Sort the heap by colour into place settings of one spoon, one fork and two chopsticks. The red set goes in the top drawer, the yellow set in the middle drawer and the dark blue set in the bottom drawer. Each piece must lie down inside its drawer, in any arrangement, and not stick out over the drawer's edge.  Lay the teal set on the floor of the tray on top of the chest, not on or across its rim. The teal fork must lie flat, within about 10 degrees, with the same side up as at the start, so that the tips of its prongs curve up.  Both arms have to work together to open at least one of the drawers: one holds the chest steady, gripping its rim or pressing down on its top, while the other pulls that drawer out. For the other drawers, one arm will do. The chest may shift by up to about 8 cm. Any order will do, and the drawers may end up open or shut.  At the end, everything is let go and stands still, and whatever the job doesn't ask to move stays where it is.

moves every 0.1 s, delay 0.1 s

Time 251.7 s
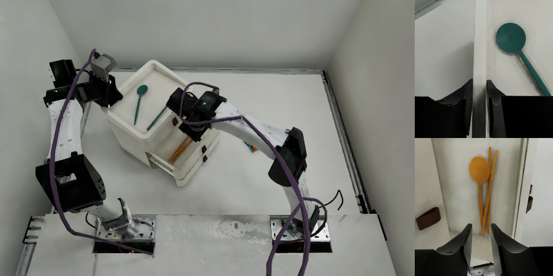C560 R488697371496588547577533445022 L428681395551551570580502441016

R532498523503481498500
R519491518504485501500
R519486521506484502490
R521484523507484502490
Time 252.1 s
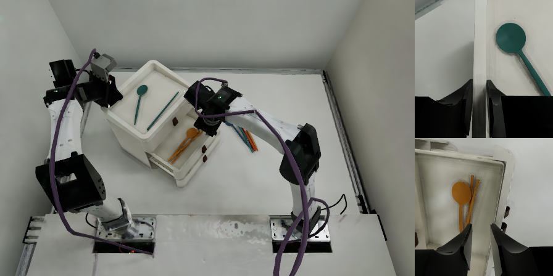C560 R499701376497589546585526455020 L428681395551551570580502441016

R529487525506482500492
R520486520505485502500
R522487523506485501500
R523488522506483501500
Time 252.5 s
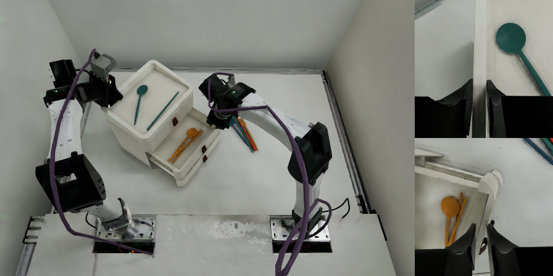C560 R509701382495588547591523465012 L428681395551551570580502441016

R528490523507481500500
R519487519506484501500
R522487524507485501500
R522488525508483501500
